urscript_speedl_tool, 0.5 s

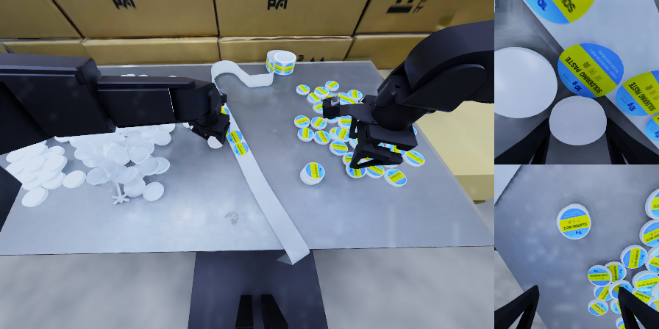R 227 277 190, -1 100 0, 27 0 96, 77. L -109 410 324, 1 100 1, 95 -1 -32, 52. Base. Camera 428, -1 87 49, 100 1 0

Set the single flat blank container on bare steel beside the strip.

speedl(in_tool([0.000, 0.000, 0.000, 0.00, 0.00, 0.00]), a=5) # right
rq_move(57) # right
speedl(in_tool([-0.076, 0.013, -0.064, -0.02, -0.05, 0.11]), a=5) # left
rq_move(174) # left
set_base([0.000, 0.000, 0.000])
